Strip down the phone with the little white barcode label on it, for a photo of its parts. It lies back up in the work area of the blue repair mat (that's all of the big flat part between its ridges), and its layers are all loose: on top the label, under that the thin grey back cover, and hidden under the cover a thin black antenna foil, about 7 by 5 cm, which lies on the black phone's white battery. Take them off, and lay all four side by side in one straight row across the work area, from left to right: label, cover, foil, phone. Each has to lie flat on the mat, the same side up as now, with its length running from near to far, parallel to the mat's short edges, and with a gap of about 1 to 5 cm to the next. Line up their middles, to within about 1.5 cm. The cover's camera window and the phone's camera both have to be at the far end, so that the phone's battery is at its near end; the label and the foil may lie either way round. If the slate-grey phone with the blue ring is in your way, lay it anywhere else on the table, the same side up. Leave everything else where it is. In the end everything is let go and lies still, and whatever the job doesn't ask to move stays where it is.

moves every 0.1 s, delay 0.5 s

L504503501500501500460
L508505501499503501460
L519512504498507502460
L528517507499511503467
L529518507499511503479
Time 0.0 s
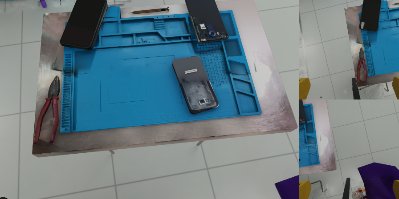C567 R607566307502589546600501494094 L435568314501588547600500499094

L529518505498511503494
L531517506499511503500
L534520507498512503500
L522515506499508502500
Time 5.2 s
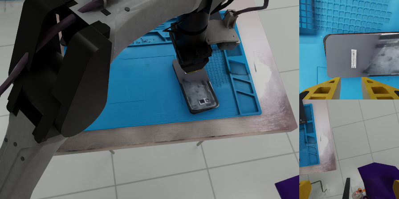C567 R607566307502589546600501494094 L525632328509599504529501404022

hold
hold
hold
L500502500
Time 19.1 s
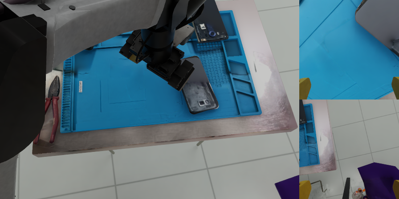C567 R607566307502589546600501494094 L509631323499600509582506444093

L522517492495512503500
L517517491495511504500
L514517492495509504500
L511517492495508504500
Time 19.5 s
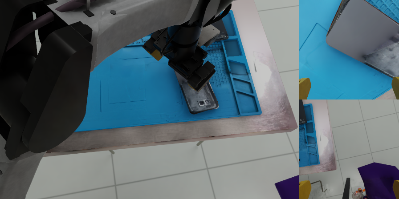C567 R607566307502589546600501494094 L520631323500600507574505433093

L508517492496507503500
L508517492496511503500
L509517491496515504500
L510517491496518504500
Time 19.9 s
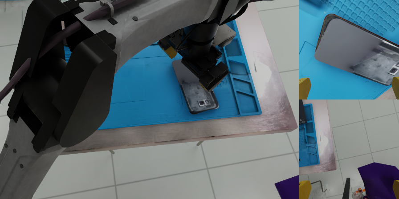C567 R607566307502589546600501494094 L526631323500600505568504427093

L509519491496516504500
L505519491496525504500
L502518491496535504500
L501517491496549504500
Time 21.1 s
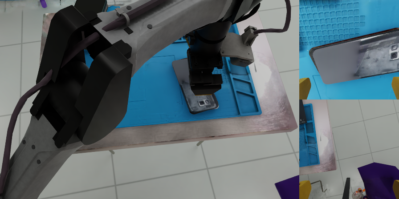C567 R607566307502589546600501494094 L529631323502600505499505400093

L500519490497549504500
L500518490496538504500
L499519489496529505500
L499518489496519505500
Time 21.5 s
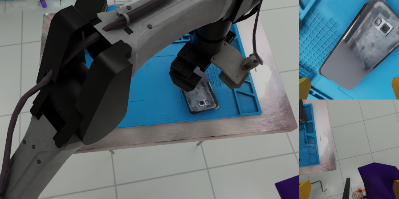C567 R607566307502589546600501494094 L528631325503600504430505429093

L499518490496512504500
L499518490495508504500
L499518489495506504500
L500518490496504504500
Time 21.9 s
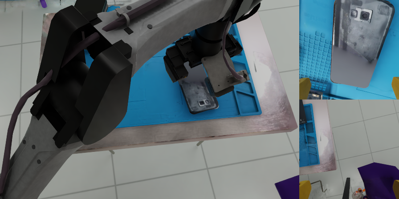C567 R607566307502589546600501494094 L528631326504600504410505458093

L500518490496503504500
L500518491496503504500
L499515493496502503500
L498509495497501502500
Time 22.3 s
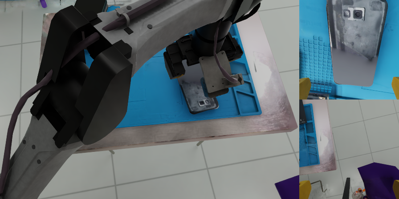C567 R607566307502589546600501494094 L528631327504600504406505467093

L498502498
hold
hold
hold
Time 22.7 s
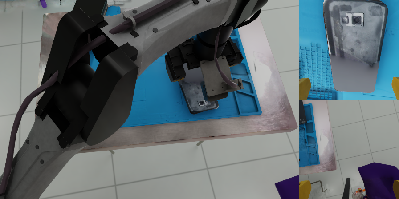C567 R607566307502589546600501494094 L528635325501600501405501470093

hold
L500501499
L500502499
L500508498
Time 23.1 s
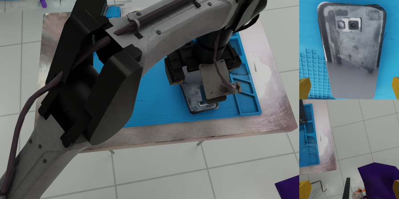C567 R607566307502589546600501494094 L528635324501600500404500471093

L500511499
L501510499
L502506500
L503505501
L503504501
L504504502
L503502501
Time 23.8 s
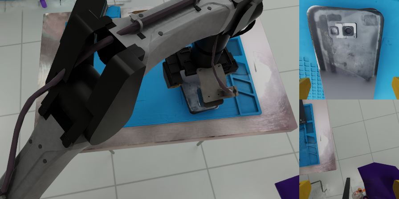C567 R607566307502589546600501494094 L527640323499600498404498471093

L503501501
L503502501
L503501501
L503500501
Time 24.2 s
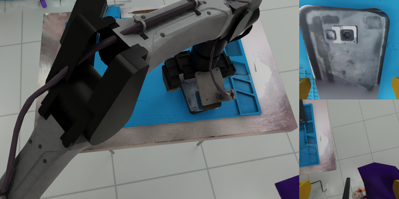C567 R607566307502589546600501494094 L526642323499600498404498471093

L503499501
L503499501
L503499501
L503499501
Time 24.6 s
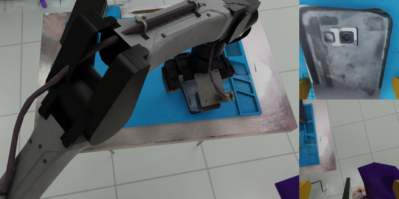C567 R607566307502589546600501494094 L526643323499600498404498471093

L503499501
L502499501
L502499501
L502499500
L502499500
L502499500
L502499501
L502499500501500499495
L502499500501500499495
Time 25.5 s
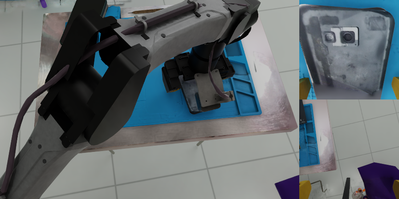C567 R607566307502589546600501494094 L527643323499600498404498471093

L501499500501500500490
L500498500500500500490
L499498500500500501490
L497498501500500501490
L497498502500500501490
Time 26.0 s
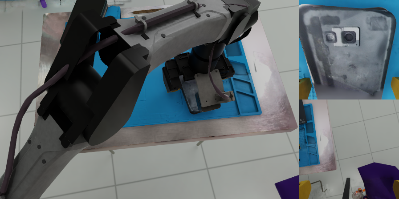C567 R607566307502589546600501494094 L527644323500600499404499471090

L498498502500500500490
L499498502500500500490
L499498501500500500495
L499498501500500500495
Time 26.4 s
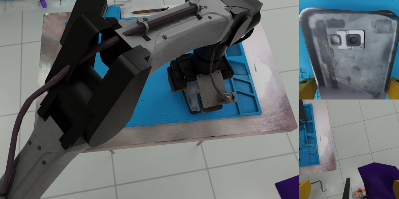C567 R607566307502589546600501494094 L528644323501600500404501471075

L500495502501500499495
L501492502501500499505
L503482502502497497500
L505472504504493495500
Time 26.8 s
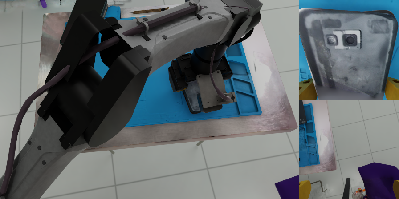C567 R607566307502589546600501494094 L528644323501600500404500471072

L506467505505487494500
L506463506505481493500
L499464510505477493500
L492469513505474493500
L482474515504472494500
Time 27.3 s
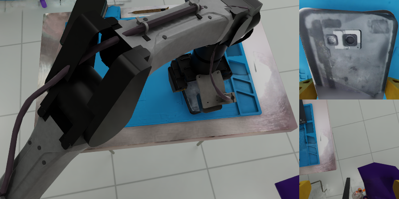C567 R607566307502589546600501494094 L528644323500600499404500470072

L473481516502470495500
L480485512502478496500
L488486508502478496500
L494485505502477496500
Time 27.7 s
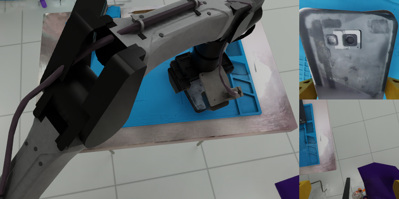C567 R607566307502589546600501494094 L527639323502600501412502453072

L497484504502471496500
L500484504502467495500
L500484504502459495500
L500484504501453495500
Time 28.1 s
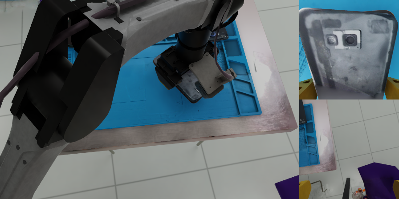C567 R607566307502589546600501494094 L520638326502600502425503434072

L500484504501448495500
L500484504501446495500
L500484504501444495500
L500484504501443495500
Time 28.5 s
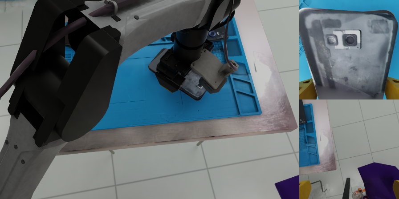C567 R607566307502589546600501494094 L519638325501600502449502414072

L500484504501442495500
L500484504501442495500
L500484505501442495500
L500484505501442495500
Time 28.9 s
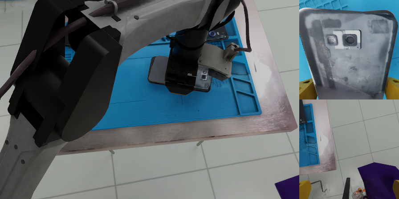C567 R607566307502589546600501494094 L520638324500600502489502401072

L500484505501442495500
L500484505501443495500
L500484505501445495500
L500484505501447495500
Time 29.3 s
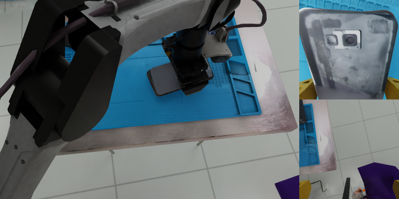C567 R607566307502589546600501494094 L522638324499600502542502410072

L500484505502453495500
L500484505502458495500
L499488505502464497500
L498491504501469497500
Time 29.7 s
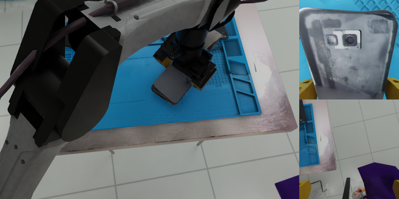C567 R607566307502589546600501494094 L524638324498600501587502450072

L497497504501478499500
L497501503500485500500
L496504502500490500500
L496507502500493501500
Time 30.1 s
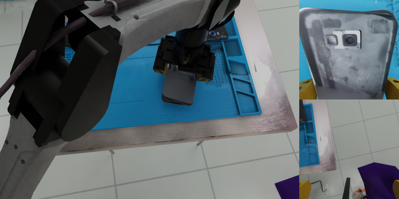C567 R607566307502589546600501494094 L525638324499600500599501485072

L495510501499495501500
L495510502499496501500
L495512501499497502500
L495515501499498503500
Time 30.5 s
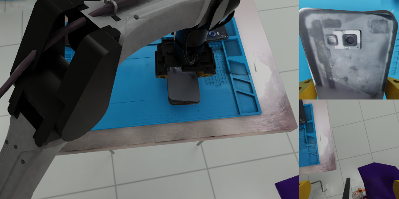C567 R607566307502589546600501494094 L525638325499600500600501506072

L495516501498498503500
L495514501499499503500
L496510502
L496507503
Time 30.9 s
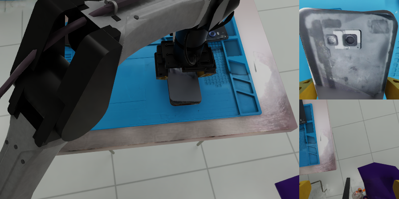C567 R607566307502589546600501494094 L525638325499600499600501510072

L496506503
L496506503
L496506502
L496506502
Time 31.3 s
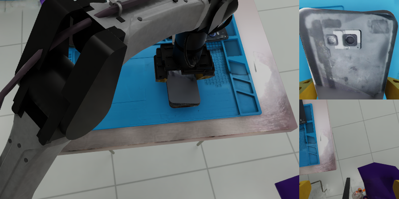C567 R607566307502589546600501494094 L525641324497600497599503510072

L496505501
L497503501
hold
hold
hold
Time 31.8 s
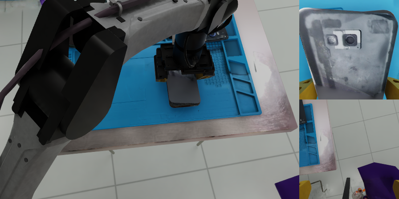C567 R607566307502589546600501494094 L524642325497600498599503511072

hold
L500499500500499499514
L500499500500500499513
L500499499500500500507
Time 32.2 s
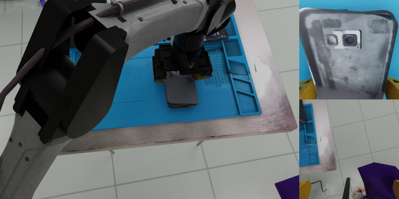C567 R607566307502589546600501494094 L524643325496600498599504511072

L501498499
L501498499
L501498499
L501497499
L501495499
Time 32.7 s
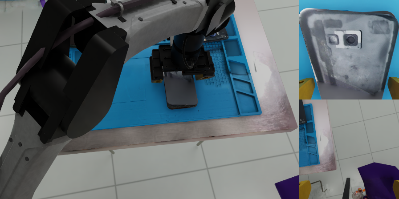C567 R607566307502589546600501494094 L523643325496600498599504511083

L501494499
L502493500
L502493501
L502493501
L503493502
L503493502
L503493502
L504493503
L504494502
L503495501
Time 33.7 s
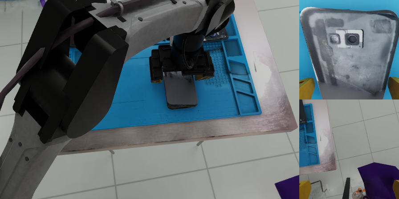C567 R607566307502589546600501494094 L523643325496600498599505511083

L501497501
L501497501
L501497501
L501497500
